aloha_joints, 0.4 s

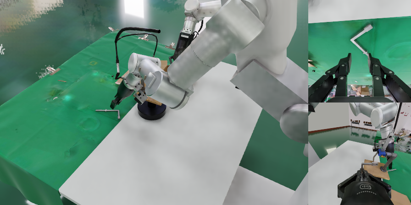R joints 47 39 -126 59 101 -85 -26, 299 -90 182, -14 77 -62, 96 26 10, 7. L joints -51 -18 149 -66 -17 52 43, 525 115 65, 51 -4 -86, 7 100 -1, 35. Camera -159 901 1033, 37 -63 -68, -86 -50 0
[-0.894, -0.312, 2.607, -1.154, -0.290, 0.903, 0.747, 0.29, 0.817, 0.672, -2.194, 1.022, 1.761, -1.490, -0.445, 0.06]

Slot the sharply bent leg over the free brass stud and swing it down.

[-0.894, -0.312, 2.607, -1.153, -0.290, 0.903, 0.747, 0.29, 0.798, 0.679, -2.177, 0.958, 1.885, -1.479, -0.383, 0.00]
